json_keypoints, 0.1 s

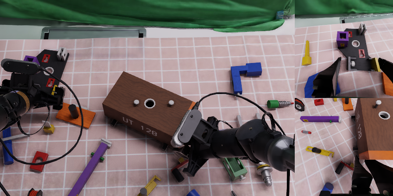R 343 -54 31, 26 56 -79, 90 -43 -1, 26. L 497 298 23, 70 -11 -71, -15 -99 0, 99. Camera -1 14 861, 49 1 -87, 3 -100 0
{"right": {"points": [311.9, -120.8, 125.4, 322.2, -44.0, 30.9, 363.8, -63.7, 30.6]}, "left": {"points": [413.0, 310.9, 107.8, 488.1, 239.1, 23.2, 505.9, 356.9, 22.9]}}

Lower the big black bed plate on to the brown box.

{"right": {"points": [313.8, -121.8, 125.9, 325.7, -45.0, 31.7, 366.4, -64.7, 31.6]}, "left": {"points": [412.7, 310.6, 107.6, 487.3, 238.4, 23.0, 506.0, 356.0, 22.9]}}
